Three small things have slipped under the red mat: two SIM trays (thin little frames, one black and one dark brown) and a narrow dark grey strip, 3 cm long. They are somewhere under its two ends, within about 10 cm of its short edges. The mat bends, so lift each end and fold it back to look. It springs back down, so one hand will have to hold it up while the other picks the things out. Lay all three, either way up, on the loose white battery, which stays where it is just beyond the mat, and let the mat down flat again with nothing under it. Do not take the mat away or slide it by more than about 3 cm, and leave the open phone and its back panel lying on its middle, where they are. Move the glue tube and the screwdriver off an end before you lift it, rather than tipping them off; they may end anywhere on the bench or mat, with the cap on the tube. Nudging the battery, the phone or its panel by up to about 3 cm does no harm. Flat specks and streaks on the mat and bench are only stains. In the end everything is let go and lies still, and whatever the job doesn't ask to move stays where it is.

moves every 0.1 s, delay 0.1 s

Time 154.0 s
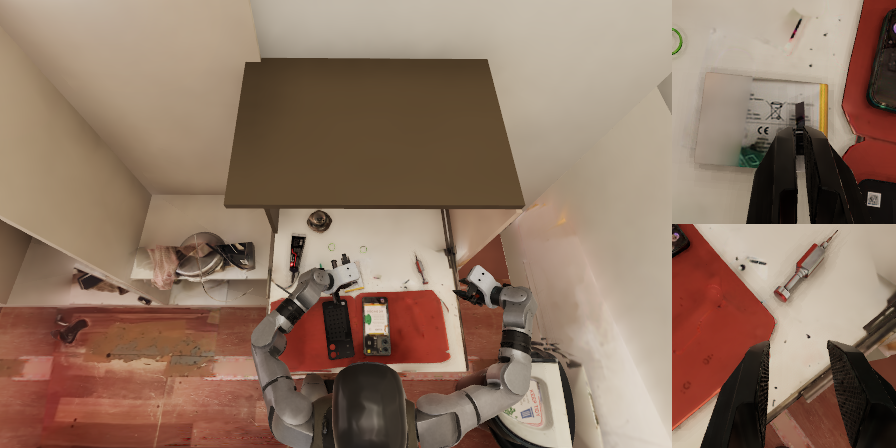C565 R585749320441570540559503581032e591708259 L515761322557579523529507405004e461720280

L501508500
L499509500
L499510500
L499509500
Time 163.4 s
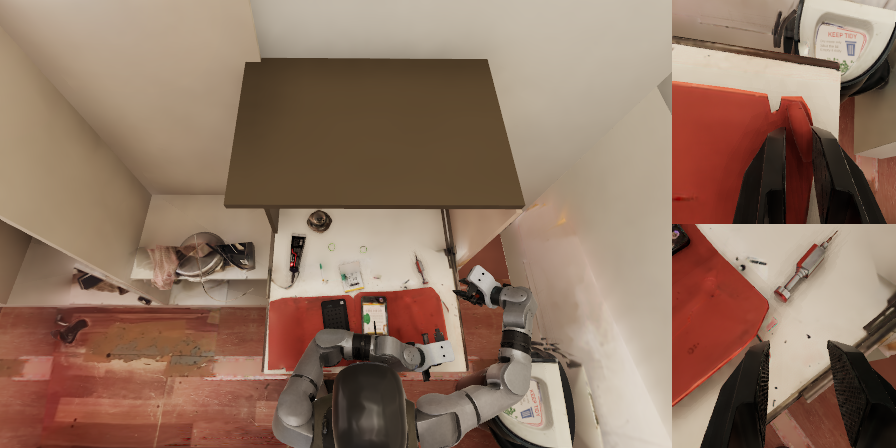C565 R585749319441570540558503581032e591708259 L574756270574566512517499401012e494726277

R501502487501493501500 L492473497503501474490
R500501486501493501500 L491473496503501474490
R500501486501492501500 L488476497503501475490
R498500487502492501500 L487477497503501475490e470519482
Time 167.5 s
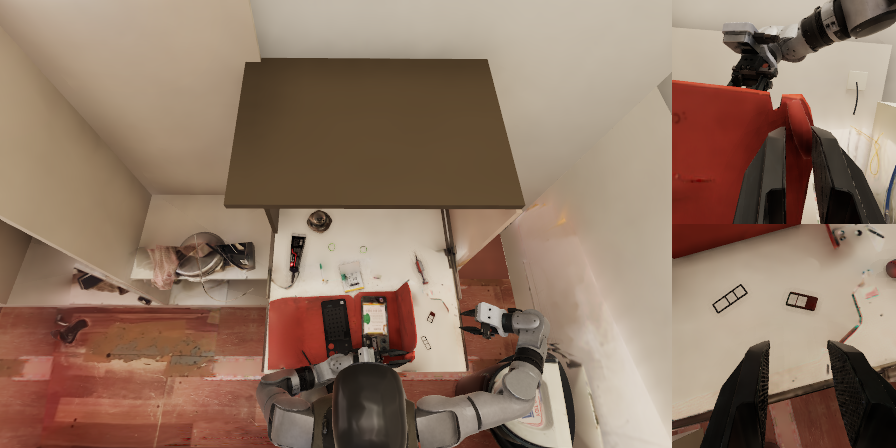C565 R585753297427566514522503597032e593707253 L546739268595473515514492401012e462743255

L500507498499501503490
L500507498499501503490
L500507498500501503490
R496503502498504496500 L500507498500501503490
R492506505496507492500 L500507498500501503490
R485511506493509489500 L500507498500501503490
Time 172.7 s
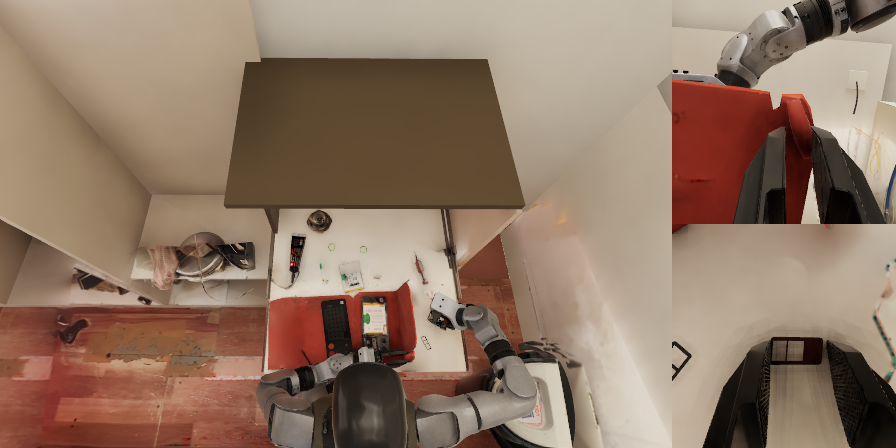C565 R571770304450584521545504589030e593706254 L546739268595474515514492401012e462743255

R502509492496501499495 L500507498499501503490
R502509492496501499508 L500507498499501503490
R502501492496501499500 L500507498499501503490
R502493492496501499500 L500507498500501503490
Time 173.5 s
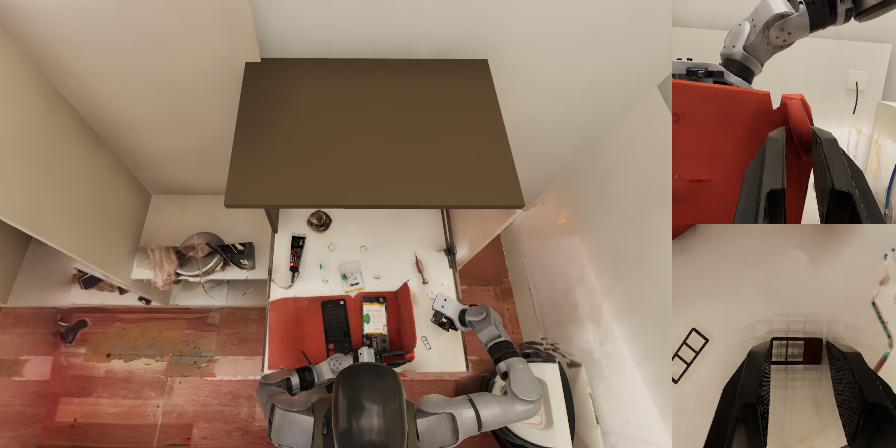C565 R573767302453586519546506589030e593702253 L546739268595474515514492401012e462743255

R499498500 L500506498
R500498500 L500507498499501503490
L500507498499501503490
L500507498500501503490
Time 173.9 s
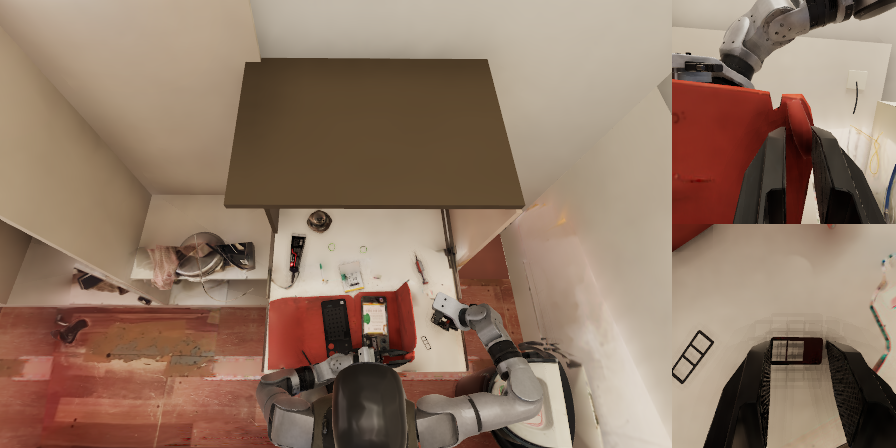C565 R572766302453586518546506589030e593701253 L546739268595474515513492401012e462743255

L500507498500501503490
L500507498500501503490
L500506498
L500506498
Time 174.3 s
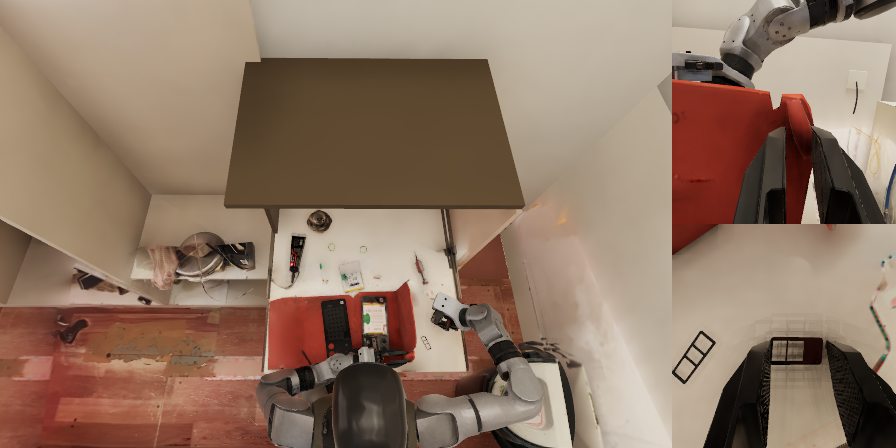C565 R572765302452586518546507589030e593701253 L546739268595474515513492401012e462743255

L500506498
L500507498499500503490
L500507498499500503490
L500507498500501503490
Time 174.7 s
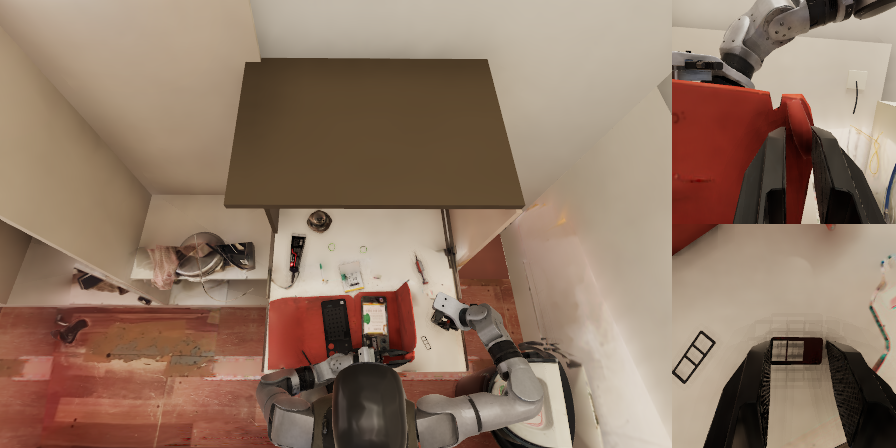C565 R572765302452586518546507589030e593701252 L546739268595474515514492401012e462743255

L500507498500501503490
L500507497500501503490
L500506497
L500506498500501503490
R500490507500505500500 L500507498500501503490
R501480514500510500500 L500507498500501503490
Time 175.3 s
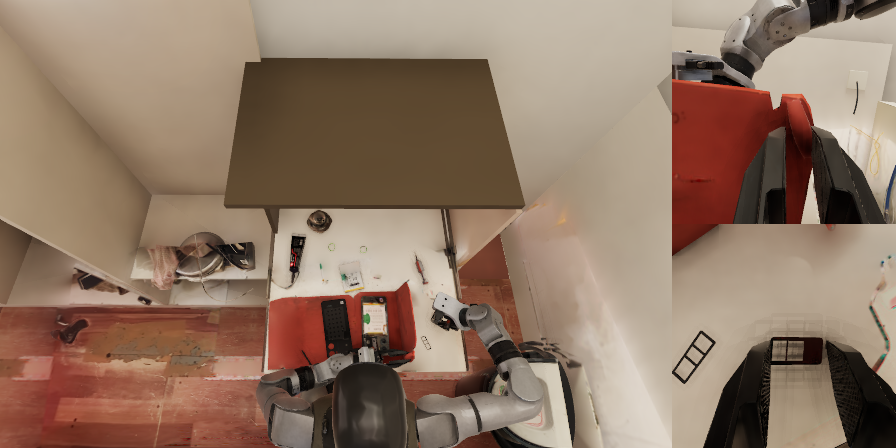C565 R572765302453586519546506588030e593701253 L546739268595474515514492401012e462743255

R498472530500516500500 L500507498500501503490
R494471540499519501500 L500506497
R492479542498518501500 L500506497
R495489536497515499500 L500507498500501503490
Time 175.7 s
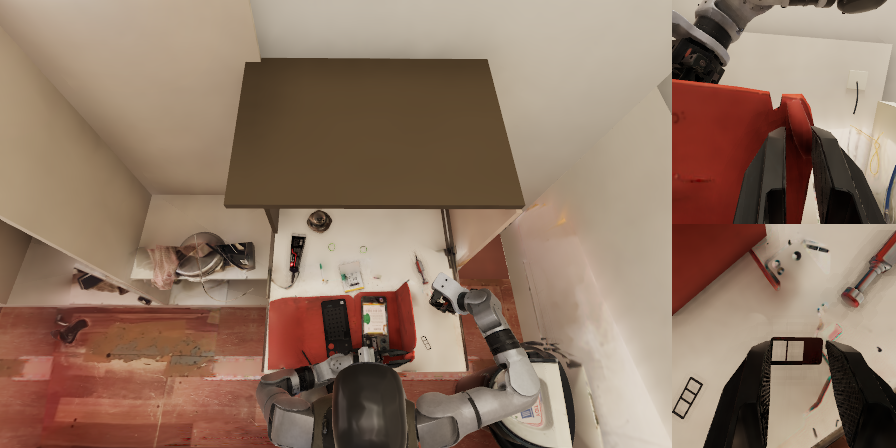C565 R569754314455585528560506580030e591700258 L546739268595474515514492401012e462743255

R497493534497513498500 L500507498500501503490
R502498522497509497500 L500507498500501503490
R496499520497509498500 L500506497
R487497524498510498500 L500506497
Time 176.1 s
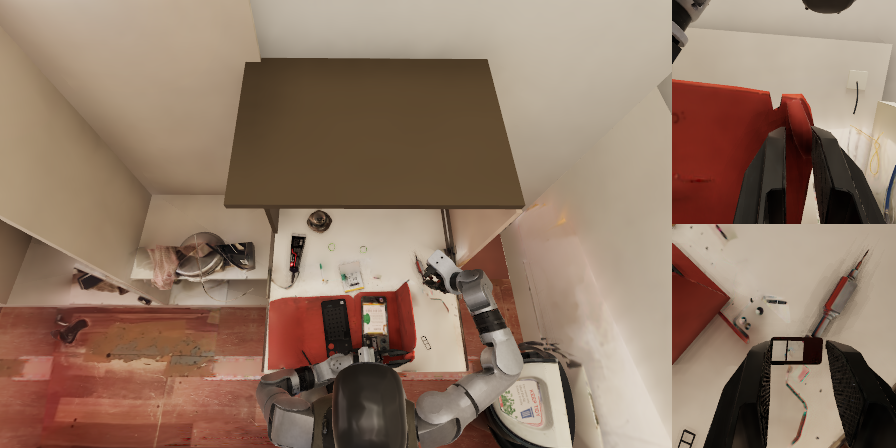C565 R566750326458585533570507571030e586702269 L546739268595474515514492401012e462743255

R480493530499511498500 L500507498500501503490
R491497519499509497500 L500507498500501503490
R487500512499507497500 L500507498500501503490
R475499510499505497500 L500506497
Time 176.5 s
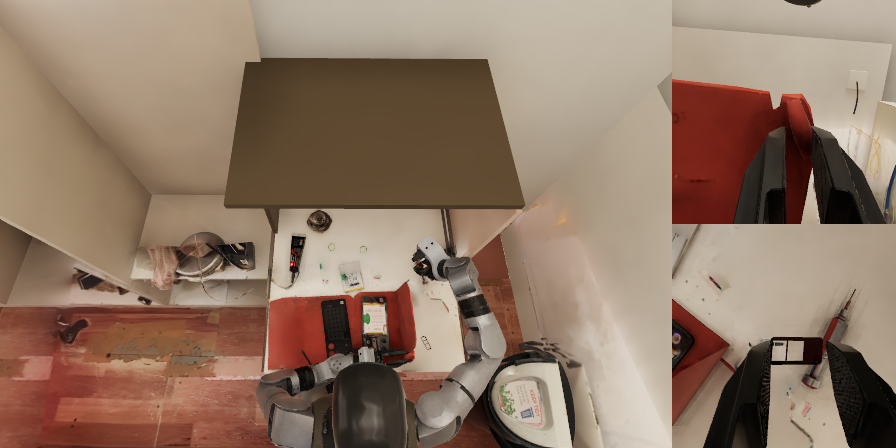C565 R560748334462585536577507563030e579702277 L546739268595474515514492401012e462743255

R462495513500505499500 L500506497
R476496508500504499500 L500506497500501503490
R476498504500504499500 L500507498500501503490
R469497503500504499500 L500507498500501503490
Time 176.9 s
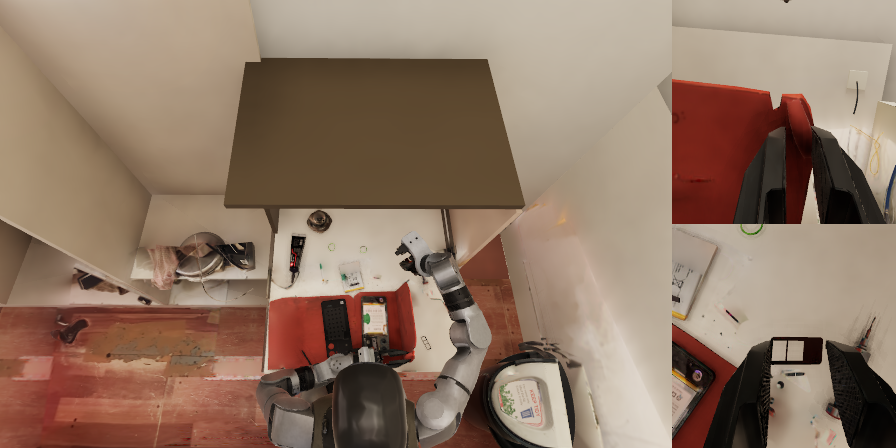C565 R550748337466586538581507559030e572704281 L546739268595474515514492401012e462743255

R457496502500503500500 L500507498500501503490
R472495501 L500506497
R473496501501503499500 L500506497
R467497502501503498500 L500506498
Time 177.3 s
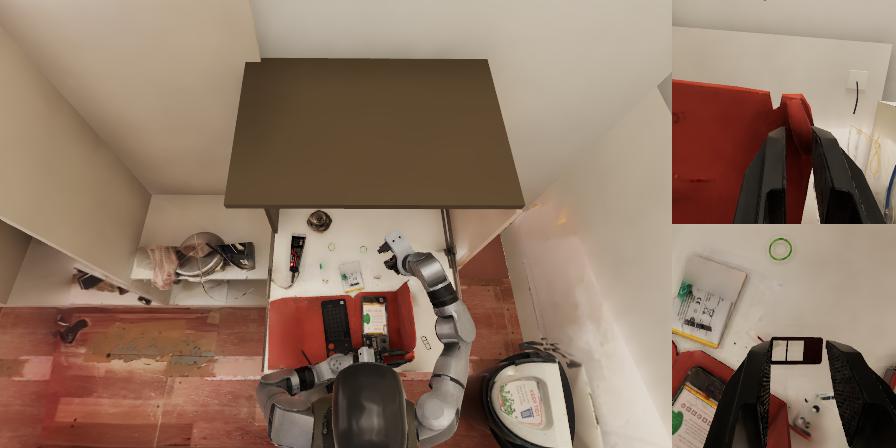C565 R539748338467586539583507555030e565706285 L546739268595474515514492401012e462743255

R455498500500503499500 L500507498500501503490
R474496502501503498500 L500507498500501503490
R476503499501503499500 L500507498500501503490
R472509498502503498500 L500506497
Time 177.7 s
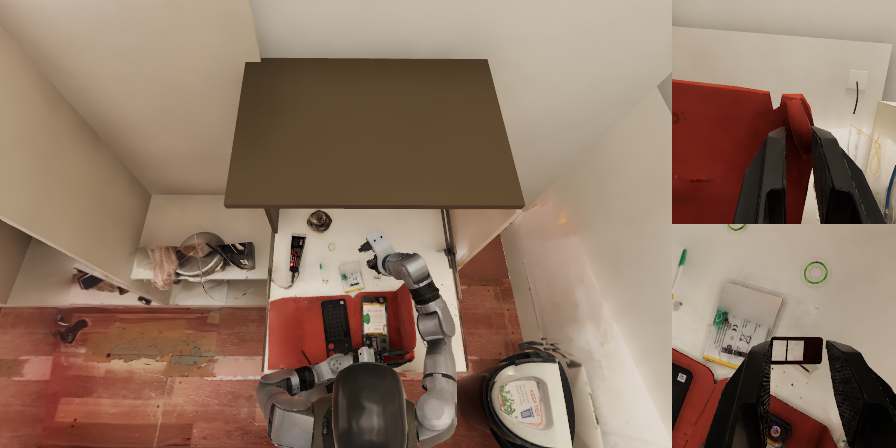C565 R527748338469586540586507551030e556709287 L546739268595474515514492401012e462743255

R465512496501502499500 L500506497
R479517495501503498500 L500507498
R488521494502502498500 L500507498500501503490
R491520495503501498500 L500507498500501503490
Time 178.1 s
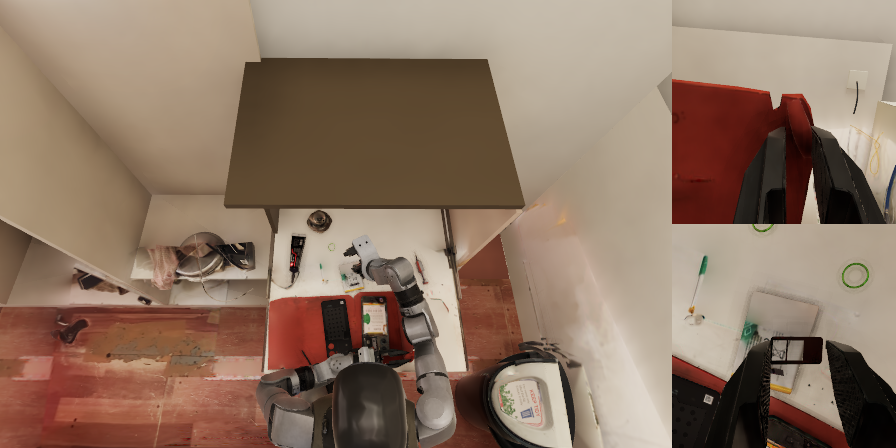C565 R518755335470587539587509548030e549714286 L546739268595474515514492401012e462743255

R490512498504499498500e501511496 L500506497
R491506499504499498500e502504498 L500506497
R491507496503498499500 L500507498
R491509494502497499500 L500507498500501503490
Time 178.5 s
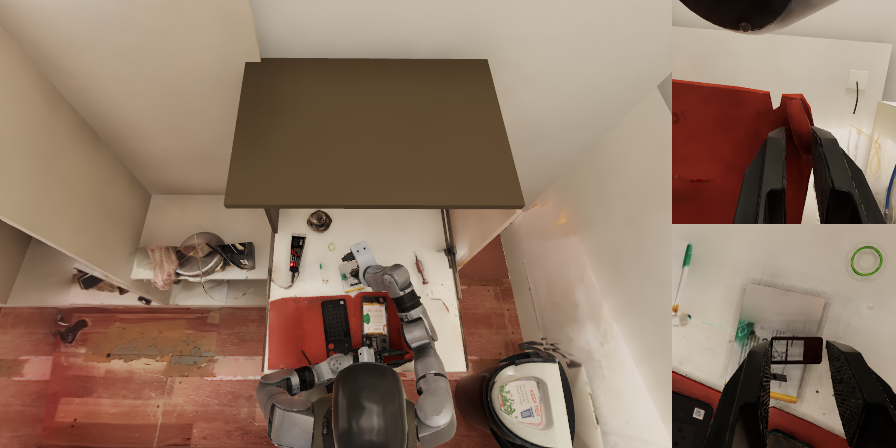C565 R517760334472587542589507545030e549718284 L546739268595474515514492401012e462743255

R492506496502497499500 L500507498
R491503498502497499500 L500506497
R491504497502497499500 L500506497
R492504497502497499500 L500506497
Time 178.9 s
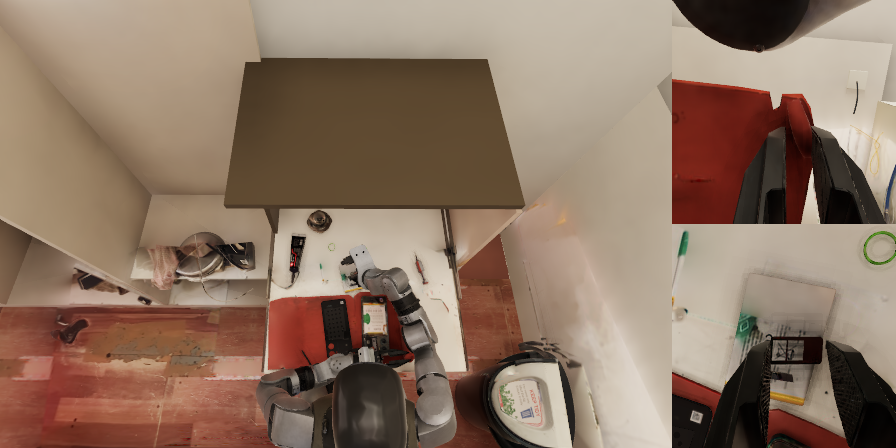C565 R517763333472586542589507545030e550720283 L546739268595474515514492401012e462743255

R493504497502497498500 L500507498
R492503498502497498500 L500507498500501503490
R493502498502497498500 L500507498
R494501499502498499500 L500506497
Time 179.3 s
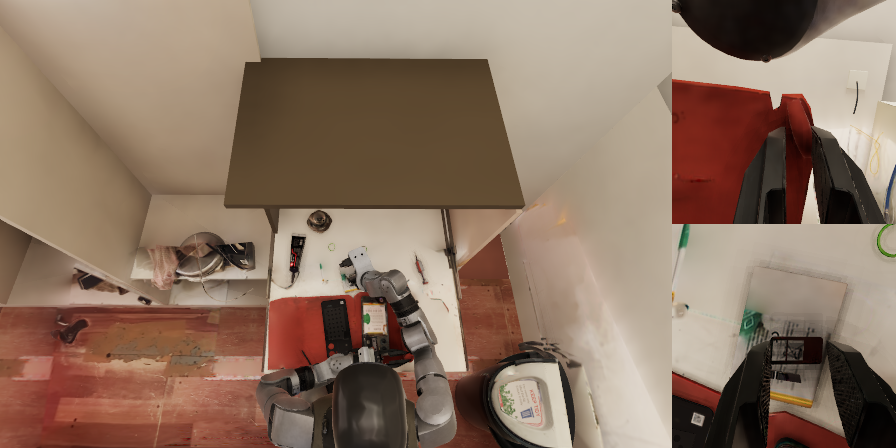C565 R516765332471587541589508545030e550722282 L546739268595474515514492401012e462743255

R494500499502498499500e502498501 L500506497
R494498499502497499500e502498501 L500507498500501503490
R492498497501496499500 L500507498
R491497498502497499500 L500507498500501503490
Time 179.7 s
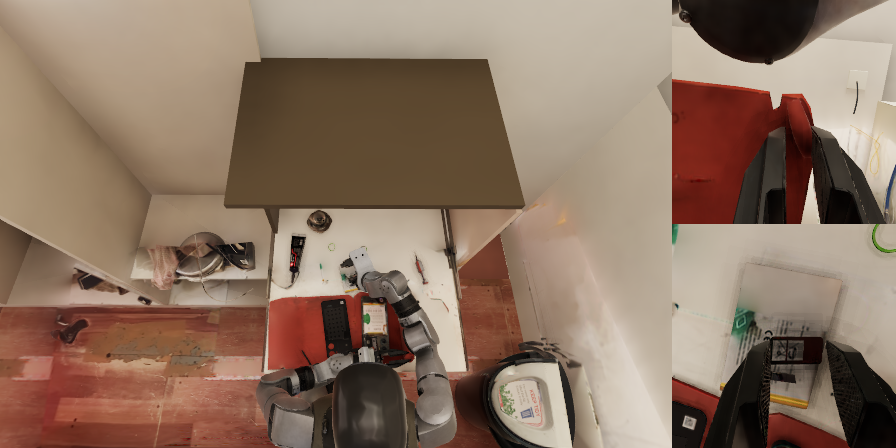C565 R516766332472587542589507544030e550722282 L546739268595474515514492401012e462743255

R495497500502498499500 L500506497
R498498501 L500506497
L500507497
L500507498500501503490
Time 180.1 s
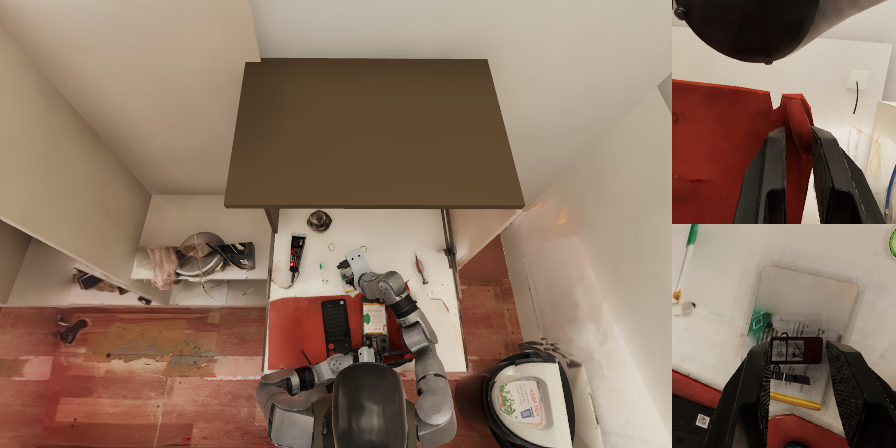C565 R514766331472586542588506547030e550722282 L546739268595474515514492401012e462743255

L500507498500501503490
L500506497
L500506497
L500507498
R499503500 L500507498
R498505500 L500507498500501503490
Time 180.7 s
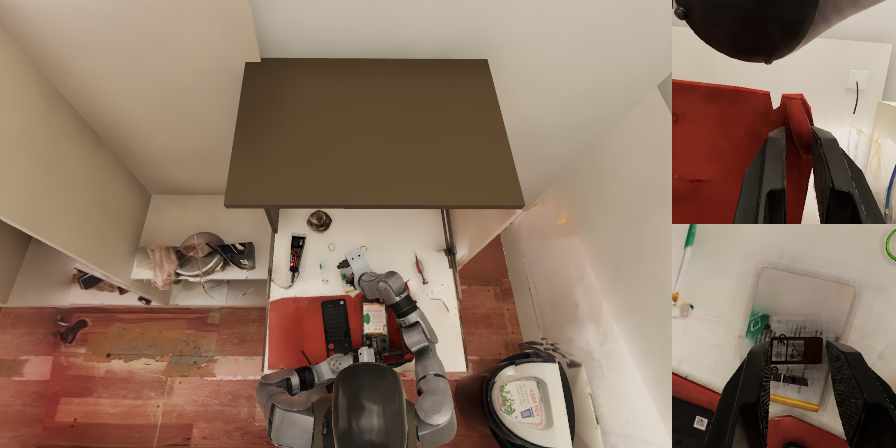C565 R514765332472586543588506547030e550722282 L546739268595474515514492401012e462743255

R498507500499499499500 L500506497
R498509499 L500506497
R499509499 L500506497
R499508500 L500507498
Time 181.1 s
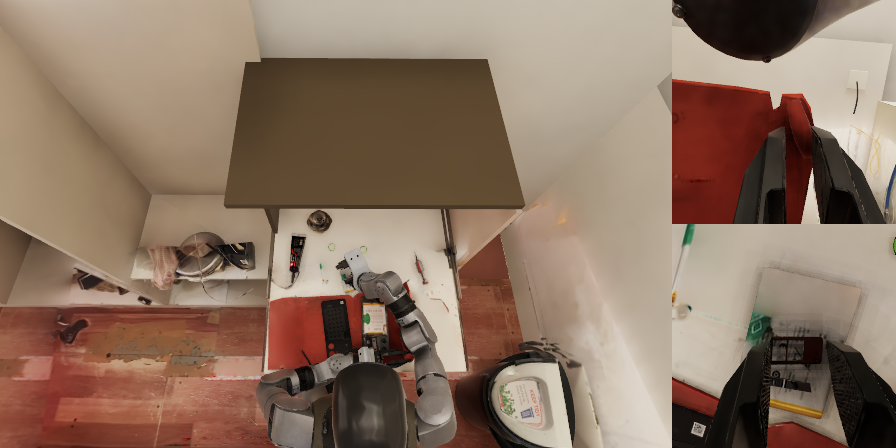C565 R514767332472586542588505547030e549721283 L546739268595474515514492401012e462743255

R499508499 L500507498
R499507499 L500507498
R499504499 L500506497
R500504498499500500514 L500506497
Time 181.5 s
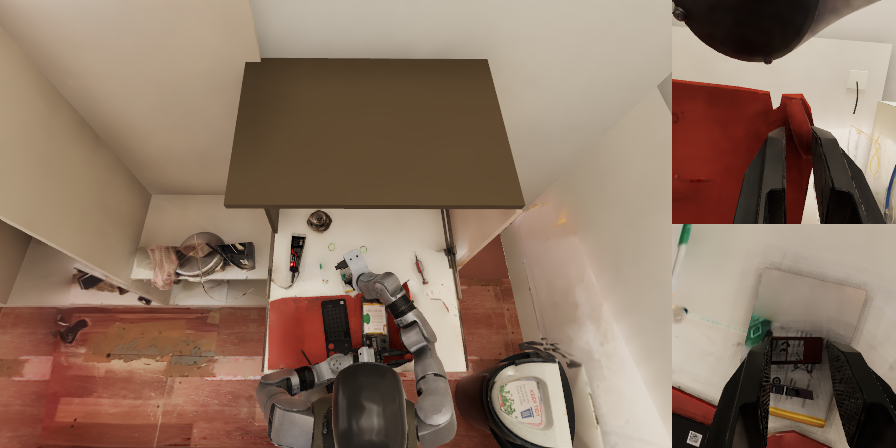C565 R513769332472586542588505547030e549721283 L546739268595474515514492401012e462743255

R500503498499500500511 L500506497
R500503498499500500505 L500507498
R500503498 L500507498
R500503498 L500507498
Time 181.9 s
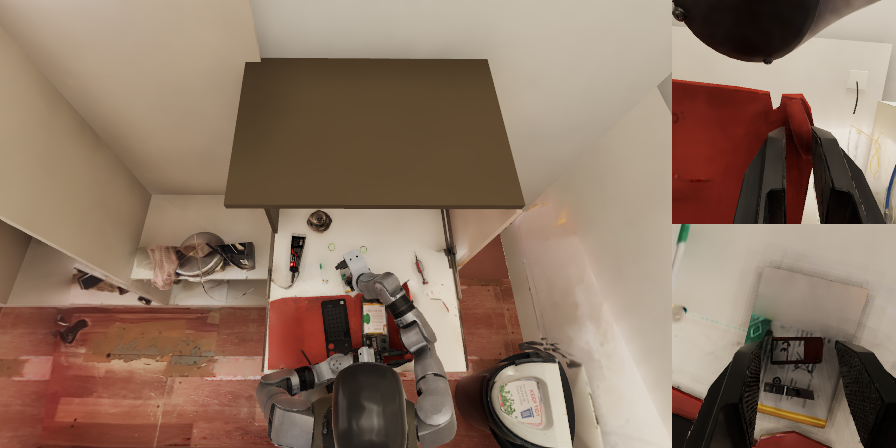C565 R513769332472586542588505547041e549721283 L546739268595474515514492401012e462743255

R500502499 L500506497
L500506497
R501502499 L500506497
L500506498
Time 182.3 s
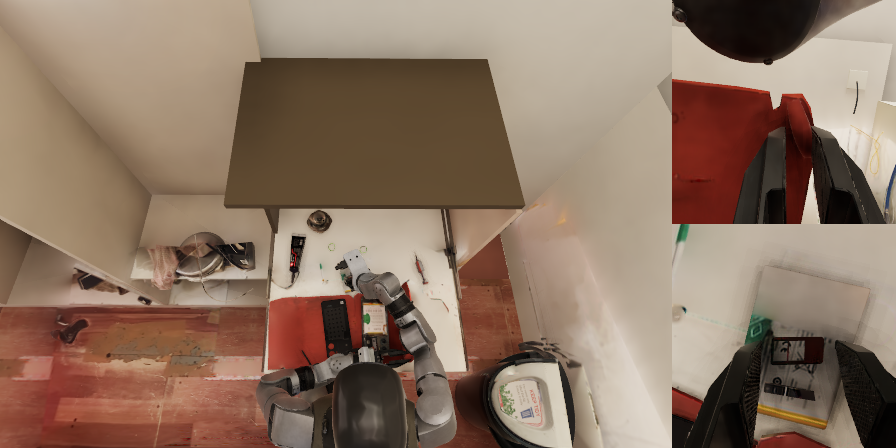C565 R513769332472586542588505547041e549722282 L546739268595474515514492401012e462743255

L500507498
L500506498
L500507498
L500507498
L500507497
L500506497
L500506497
L500506498
L500507498
L500507498
R501489498 L500507498
R502477498 L500506497
R504460504501499501500 L500506497
R504447514504499503500 L500506497
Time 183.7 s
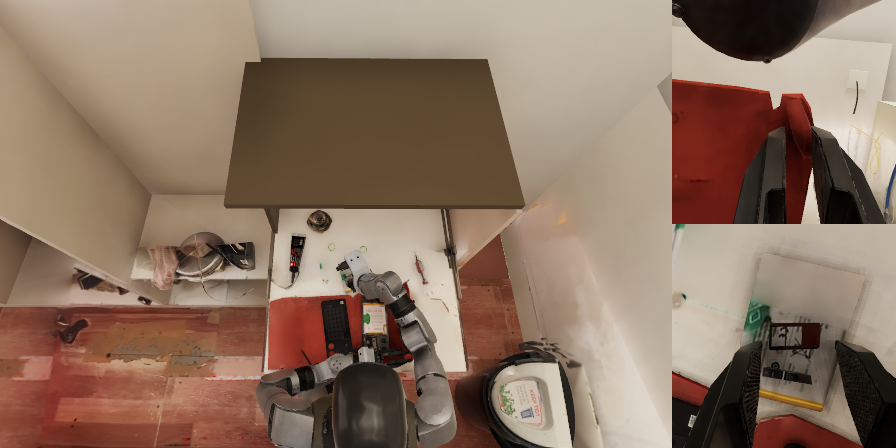C565 R515766331474588540588505547041e549720283 L546739268595474515514492401012e462743255

R514442520505498503500 L500506498
R524445519504498503500 L500506498
R533463513503497503500 L500507498
R534479506503496503500 L500506498
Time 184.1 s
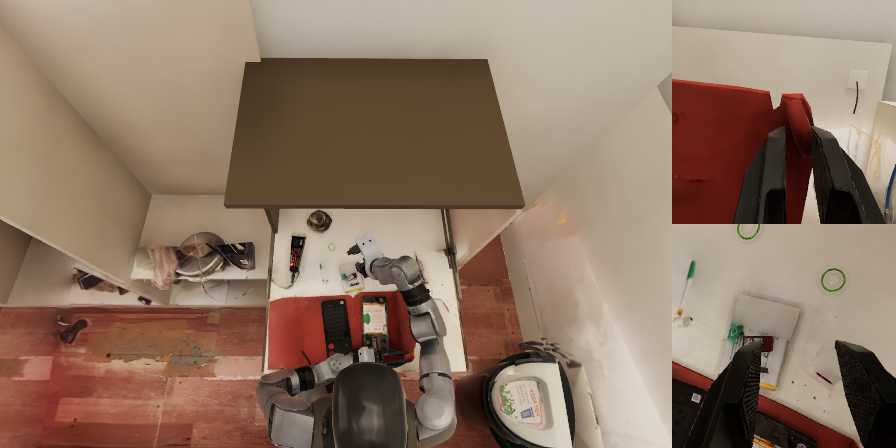C565 R523749337471586543588505548041e554710287 L546739268595474515514492401012e462743255

R534487504504496502500 L500507498
R519489504505497501500 L500506498
R520491504505497502500e524489493 L500507498
R526492503505496503500e528488489 L500507498
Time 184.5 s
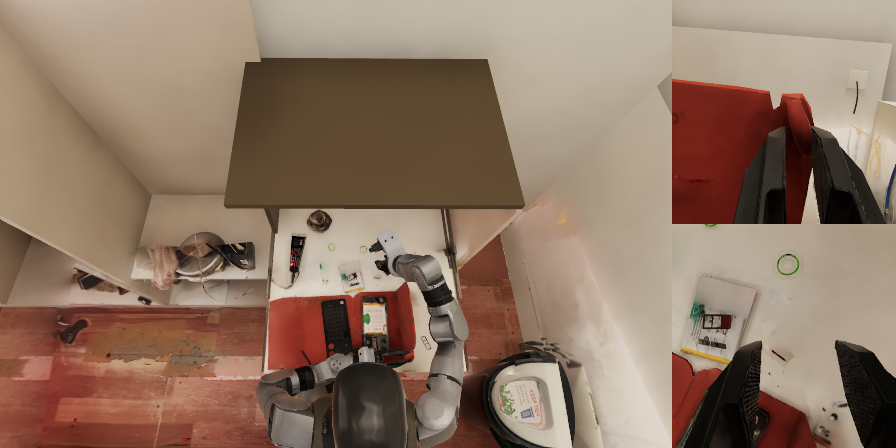C565 R535746337469585543586506550041e564707285 L546739268595474515514492401012e462743255

R535493503505496503500 L500506498
R515494502504495503500 L500506497
R520494504505497501500 L500506497
R528493504505497502500 L500506497
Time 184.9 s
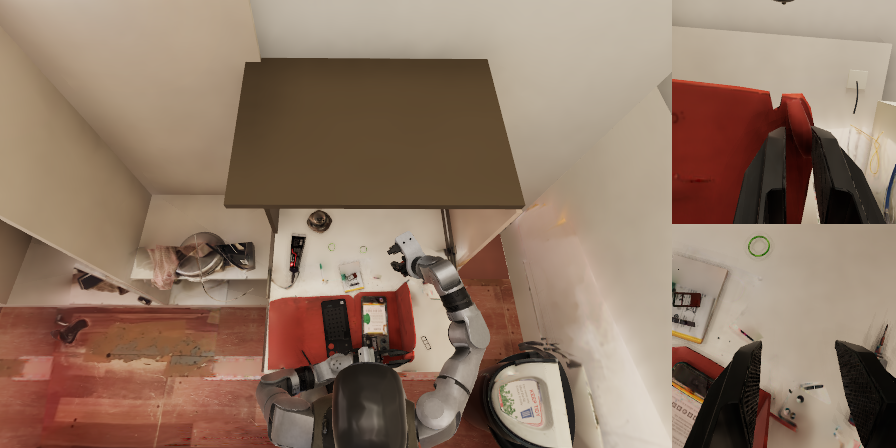C565 R545747337466584542584508553041e573704281 L546739268595474515514492401012e462743255

R539492505506498502500 L500506498
R524492505505498502500 L500506498
R524494500506498501500 L500507498
R529495495506497502500 L500507498
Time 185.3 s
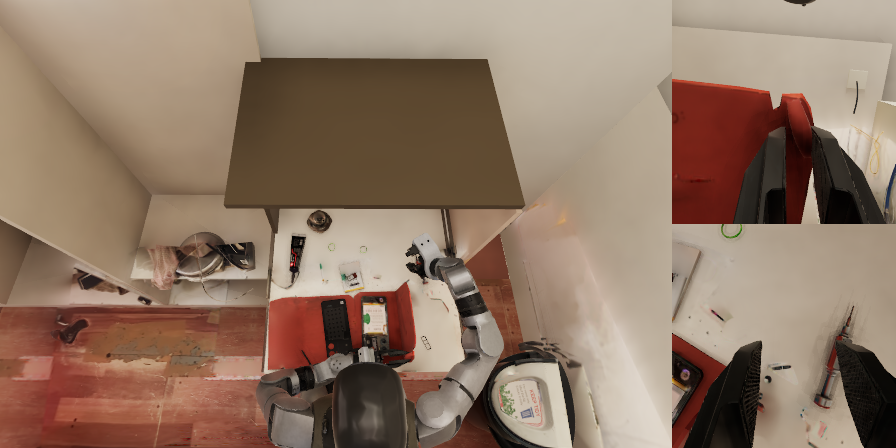C565 R556747336463582543583509555041e579702276 L546739268595474515514492401012e462743255

R536494492507497502500 L500507498
R519491498506496502500 L500506497
R511493489507496502500 L500506497
R510496479507497502500 L500506497
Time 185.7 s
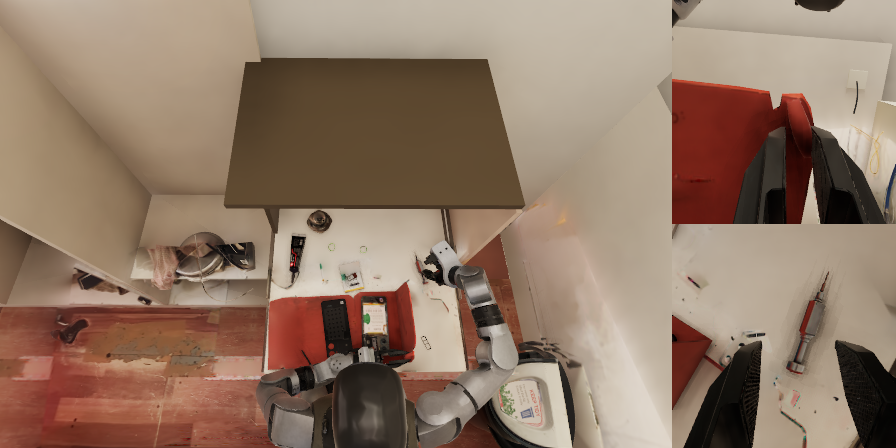C565 R567749332461581544582508557041e585702269 L546739268595474515514492401012e462743255

R511495471508496503500 L500506498
R499486488509496504500 L500507498
R496486487509496504500 L500507498
R497490480508497503500 L500506498
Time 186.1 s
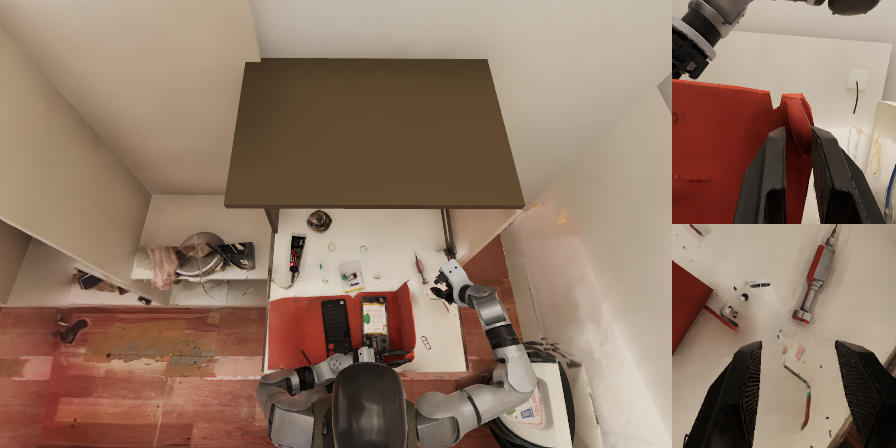C565 R572752321459580544580509559041e592700258 L546739268595474515514492401012e462743255

R500494470508497503500 L500506497
R493488486509497504500 L500506497
R493487487510497504500 L500506498
R496490482509497503500e496471483 L500506498
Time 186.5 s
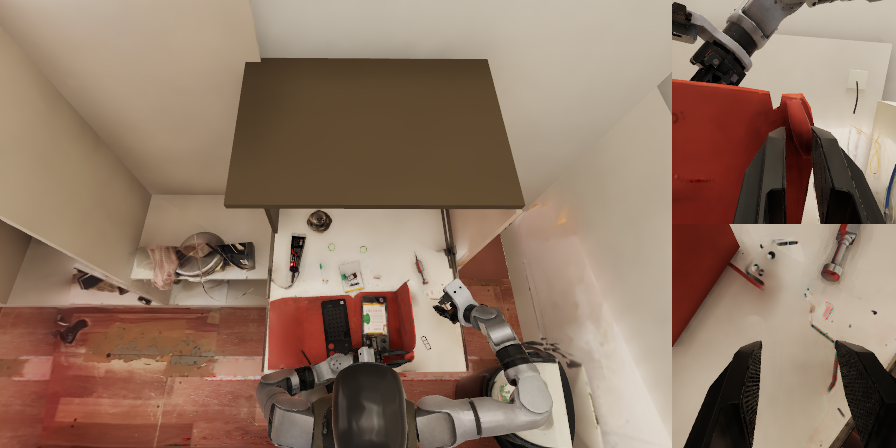C565 R572754309456578544578510561041e594694249 L546739268595474515514492401012e462743255

R500494472509497502500e490460489 L500507497
R495493486509497504500 L500506498
R495499484507499504500 L500506498
R495503479507499503500 L500507498
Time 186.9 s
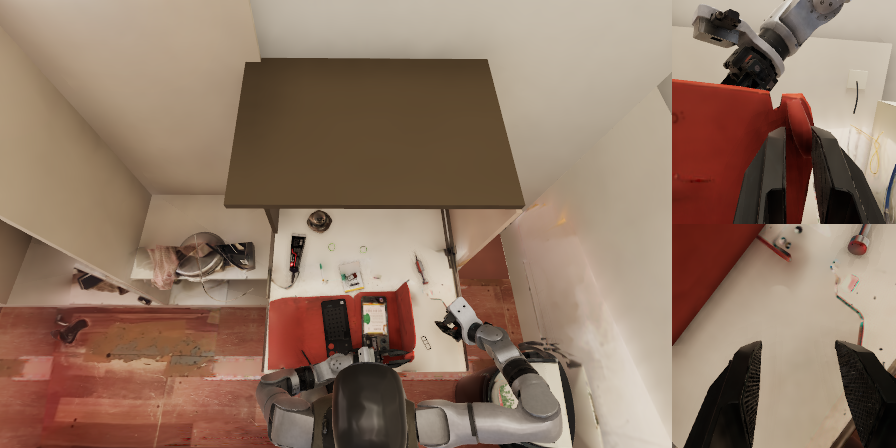C565 R573754299453575546576508564041e592684245 L546739268595474515514492401012e462743255

R498506474505499501500e493487504 L500506498
R495507479505498501495e497496504 L500506497
R493506486506498501495 L500506498
R491504492507497501500 L500507498
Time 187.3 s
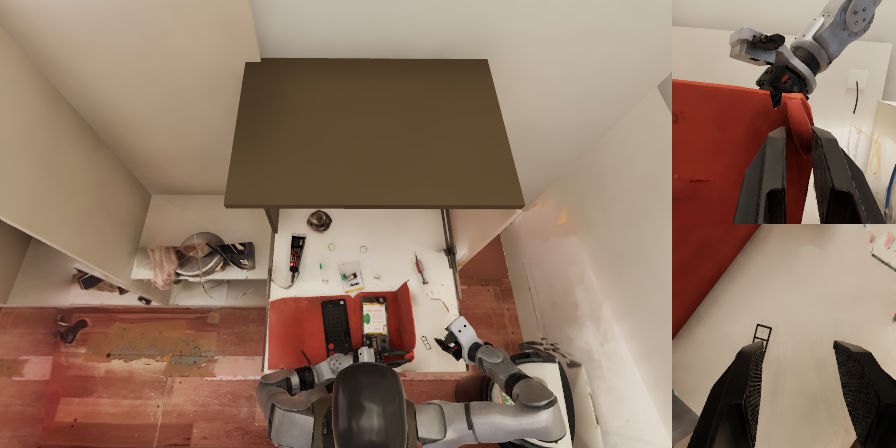C565 R572759289451573548576509564038e591682245 L546739268595474515514492401012e462743255

R495507488504499500500 L500506498
R498505492 L500506498
R498504494502500499495 L500506497
R498504494501499499495 L500507498
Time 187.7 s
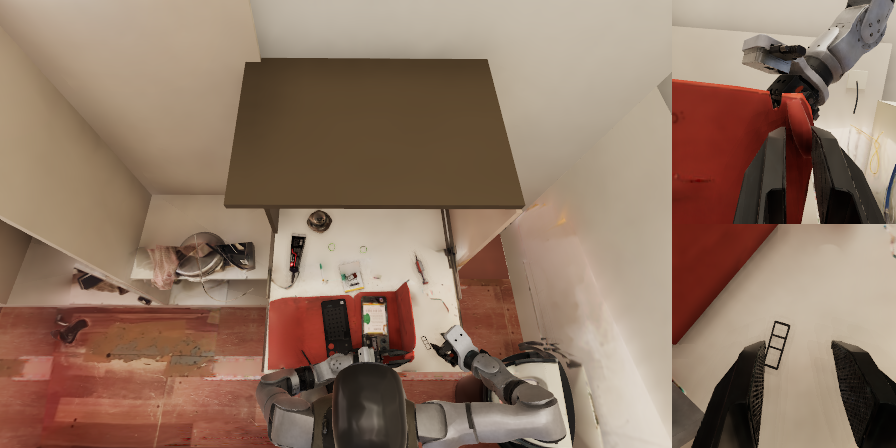C565 R569761285450571550575507566035e592684244 L546739268595474515514492401012e462743255

R498505493 L500507498
R499504495 L500506498
R499503496502500500500 L500506497
R499503496 L500506497
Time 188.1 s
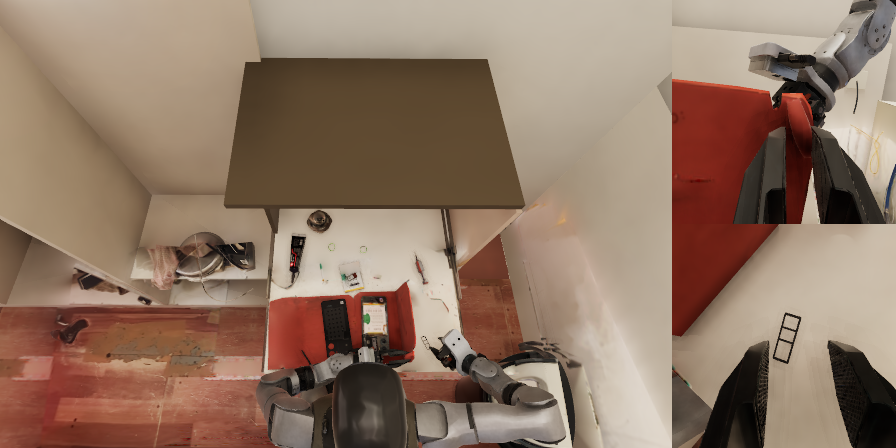C565 R568762283449571550574506567032e592685244 L546739268595474515514492401012e462743255

R499503495 L500506498
R501503496 L500506498
R501502497 L500507498
L500506498
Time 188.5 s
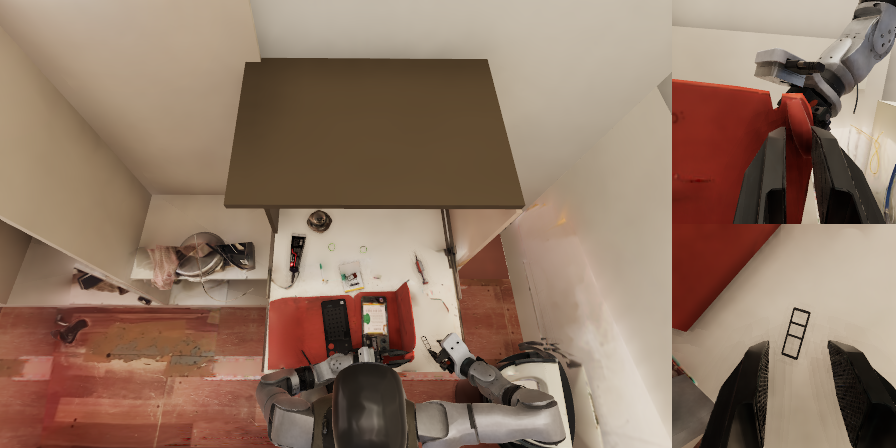C565 R567764282449570550574506567032e593686243 L546740268595474515514492401012e462743255

L500506497
R502500500 L500506498
R502500500 L500506498
L500506497
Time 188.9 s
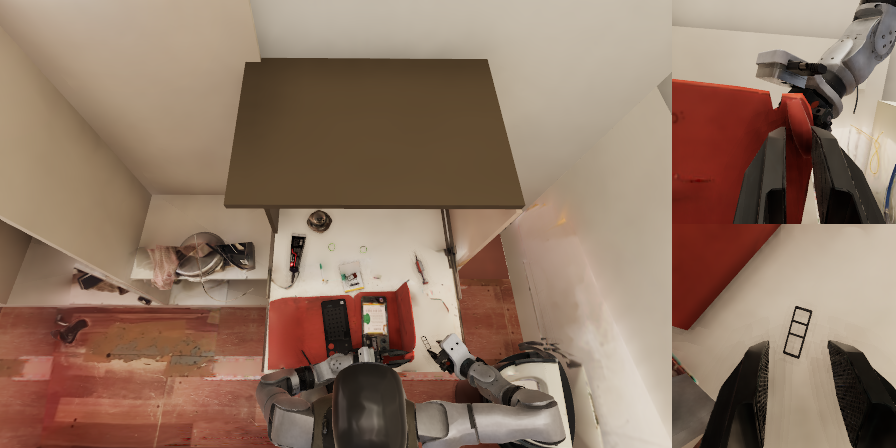C565 R567764281449570550574506567032e593686243 L546740268595474515514492401012e462743255

L500506498
L500506498
L500506498
L500506498
L500506498
L500506498
L500506498
L500507497
R497506504 L500507498
R493512508 L500506498
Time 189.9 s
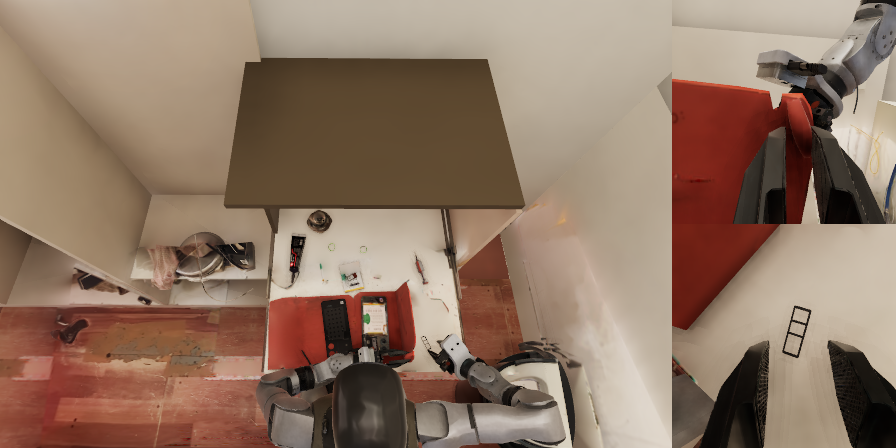C565 R567764281449570551574506567032e593687243 L546740268595474515514492401012e462743255

R493517508 L500506497
R496517506 L500506497
R499513504 L500507497
R500508503 L500506498
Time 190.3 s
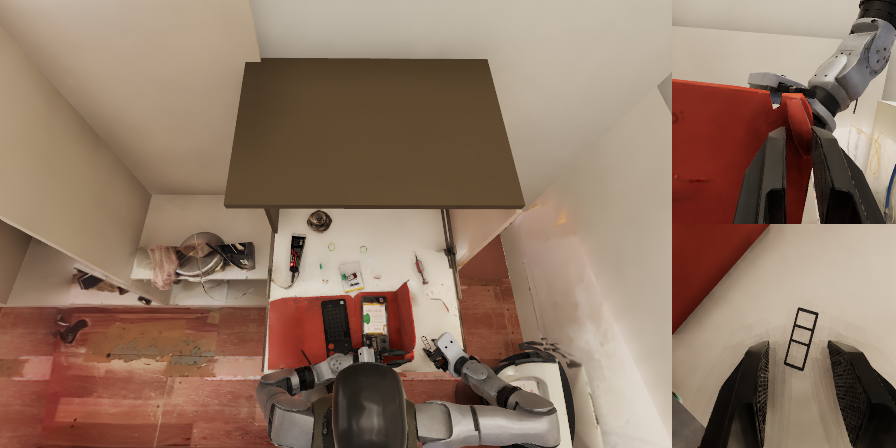C565 R565770283449570551575506566032e595693241 L546740268595474515514492401012e462743255

R500505502 L500506498
R500506501 L500506498
R500505499499500500495 L500506497
R501505498498500500495 L500506498
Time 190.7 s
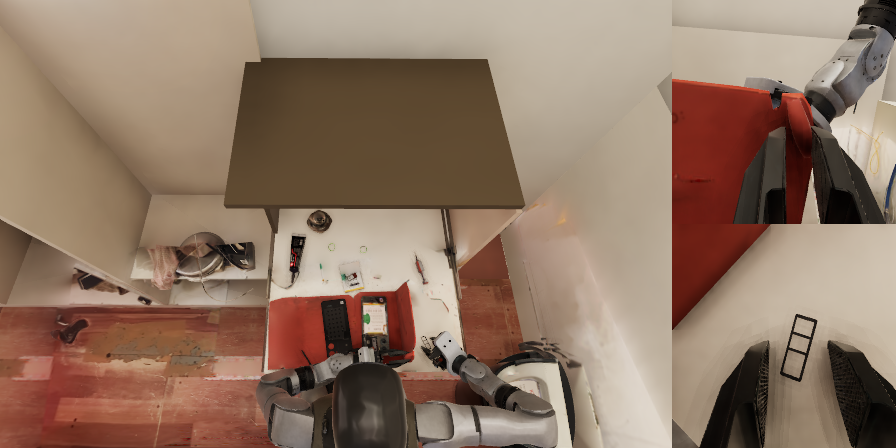C565 R565770285448568552574505567031e595696241 L546740268595474515514492401012e462743255

R501505497497500499494 L500506498
R501504497497500499494 L500506498
R501505496497500499494 L500506498
R501505496497500499494 L500506498
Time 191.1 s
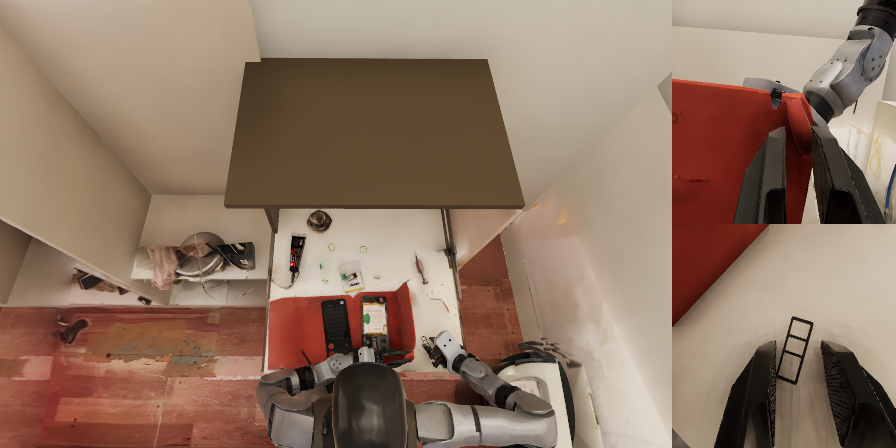C565 R565770285448568552574505567023e595696241 L546740268595474515514492401012e462743255

R502505496498501499494 L500506498
R502504497498501499494 L500506497
R502504497498501499494 L500506498
R503504498498501499494 L500506498
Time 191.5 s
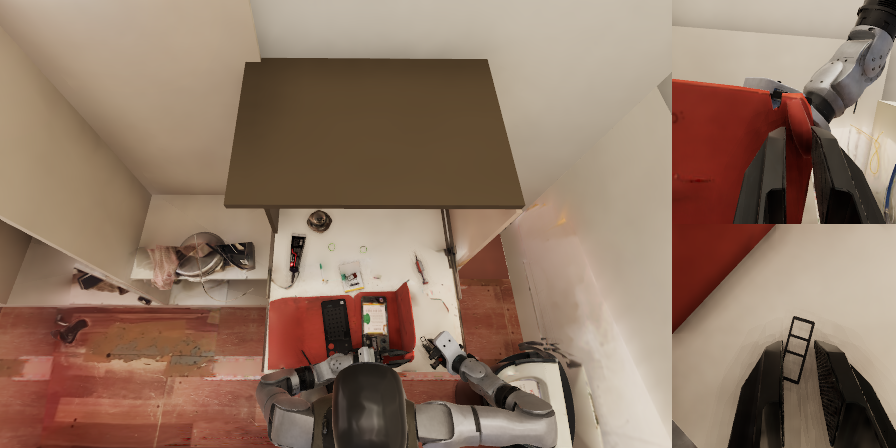C565 R564770285447568551573506568016e595696241 L546740268595474515514492401012e462743255

R503504498498501499495 L500506498
R503504498498501498495 L500506498
R503504498498501498495 L500507497
R503504498498501498507 L500506498
